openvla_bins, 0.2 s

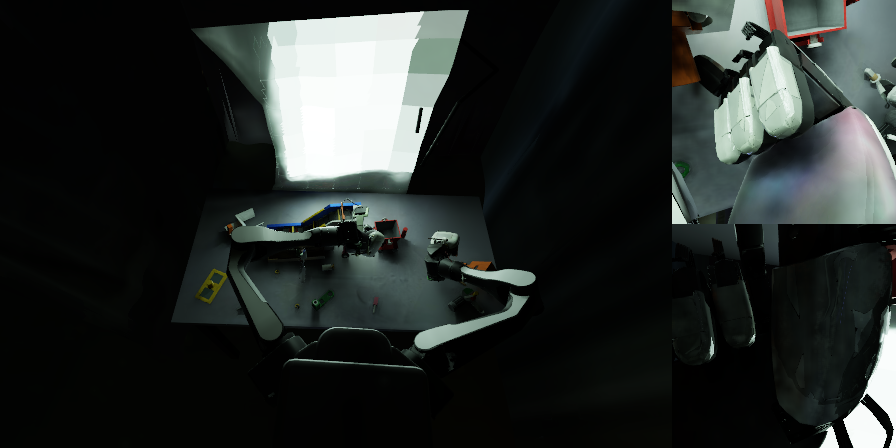R 377 128 1307, -15 43 89, -59 69 -43, 28, tips 30 98 74, 32 44 78, 27 73 8, 43 70 -3, 56 69 -17. L 53 45 1247, -56 7 83, 81 26 53, 18, tips 27 -91 78, 28 -46 80, 22 -72 16, 38 -71 6, 54 -70 -5. Camera 1221, 2 -54 -84

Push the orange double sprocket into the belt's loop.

128 128 128 128 128 128 85 128 128 128 128 128 128 128 128 128 128 128 128 128 128 128 128 127 128 128 128 128 0 128 128 128 128 128 128 128 128 128 128 128 128 128 128 128
